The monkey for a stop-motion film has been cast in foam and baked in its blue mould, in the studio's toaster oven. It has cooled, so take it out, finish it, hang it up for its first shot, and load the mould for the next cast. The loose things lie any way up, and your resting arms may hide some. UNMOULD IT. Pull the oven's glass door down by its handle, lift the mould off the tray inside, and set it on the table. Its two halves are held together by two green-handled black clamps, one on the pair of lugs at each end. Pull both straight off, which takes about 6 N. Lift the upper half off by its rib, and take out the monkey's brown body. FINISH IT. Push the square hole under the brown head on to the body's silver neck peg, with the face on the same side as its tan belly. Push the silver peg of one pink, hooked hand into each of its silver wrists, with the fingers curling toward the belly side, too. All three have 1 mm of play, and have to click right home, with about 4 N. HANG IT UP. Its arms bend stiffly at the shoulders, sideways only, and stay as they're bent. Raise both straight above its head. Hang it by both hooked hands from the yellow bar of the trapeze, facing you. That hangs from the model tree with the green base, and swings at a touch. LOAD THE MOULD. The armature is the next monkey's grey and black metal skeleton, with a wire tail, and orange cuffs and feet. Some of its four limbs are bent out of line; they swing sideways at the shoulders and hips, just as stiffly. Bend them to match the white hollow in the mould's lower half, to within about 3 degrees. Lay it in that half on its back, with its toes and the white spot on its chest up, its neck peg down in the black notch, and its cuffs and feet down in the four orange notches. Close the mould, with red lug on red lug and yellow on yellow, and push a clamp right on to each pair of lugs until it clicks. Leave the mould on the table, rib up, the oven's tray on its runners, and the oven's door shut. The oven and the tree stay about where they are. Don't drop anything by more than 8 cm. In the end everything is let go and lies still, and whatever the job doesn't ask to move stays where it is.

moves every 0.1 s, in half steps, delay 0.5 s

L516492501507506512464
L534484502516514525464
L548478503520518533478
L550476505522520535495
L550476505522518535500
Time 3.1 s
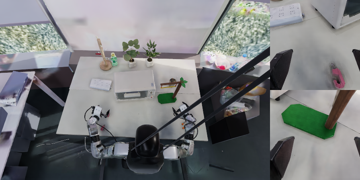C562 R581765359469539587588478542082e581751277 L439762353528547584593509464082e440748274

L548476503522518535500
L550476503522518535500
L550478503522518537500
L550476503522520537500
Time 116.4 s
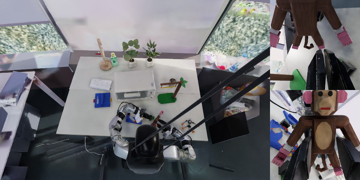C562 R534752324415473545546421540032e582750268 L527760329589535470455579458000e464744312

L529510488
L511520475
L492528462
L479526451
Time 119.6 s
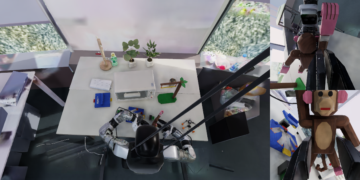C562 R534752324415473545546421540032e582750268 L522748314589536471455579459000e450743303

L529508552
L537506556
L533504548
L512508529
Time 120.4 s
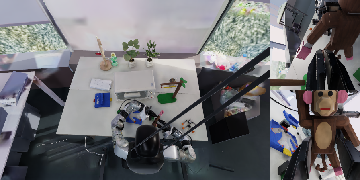C562 R534752324415473544546421540032e582750267 L536748331589535471455579458000e468741315

L531510490
L532486494
L530460498
L528442492
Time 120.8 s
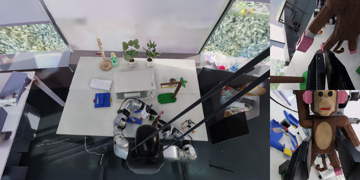C562 R534752324414474544546421540032e583749268 L537749333589536471454578457000e471740316

L525434482
R498506498 L514430471500502494500
R498504498 L502430466500502494500
L491434456500504494500
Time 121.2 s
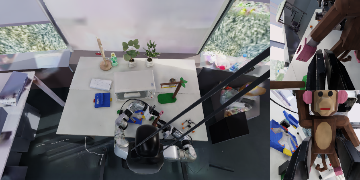C562 R534752324415473545546421540032e583749268 L542750333589537472454578458000e474740317

L487438451500504492500
R502504504 L479452443500504492500
R502504506 L472464438500504494500
R504500506 L468482438500504496500
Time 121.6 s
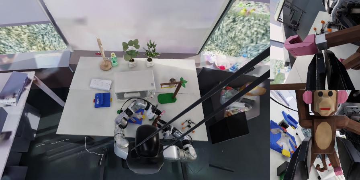C562 R534751324415472544547421540032e583749268 L544741330588539472453577457000e473737318

R504496504 L466494440500506496500
R502496502 L473500454500506494500
R502496504 L482500465502506494500
R502494500 L487502477
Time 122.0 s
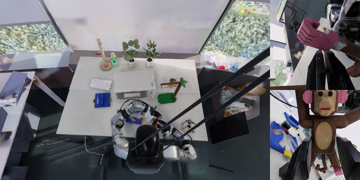C562 R534752323414473543545421541032e583749268 L541734324589538473454578457000e466736317

R500494500 L487506483
R500494498 L491502490
R500496498 L496500496
R500496500 L496494502
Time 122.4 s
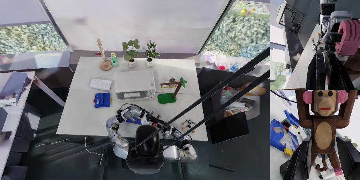C562 R534752324414474544545420541032e583749268 L535734315589537472454578457000e459738313

L495488510
L485484513
L479484513
L479484511
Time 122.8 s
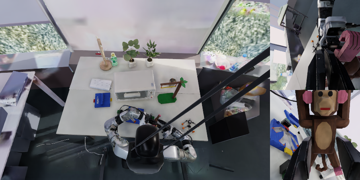C562 R534752324414474544545421541032e583749268 L534734312589535471455579458000e457739312

L483486509e496504496
L485488509e498506496
L485488509
L485490509
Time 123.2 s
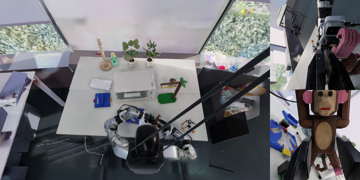C562 R534752324415473545547421540032e583749268 L533734313588536471454579459000e457738312

L484492507
L490494507
L496494504
L498496504
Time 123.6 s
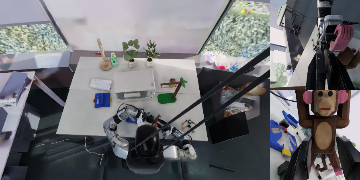C562 R534752324415473545547421540032e583749268 L529732314588536471454579459000e455738311

L498496502
L498496502
L498496502
hold
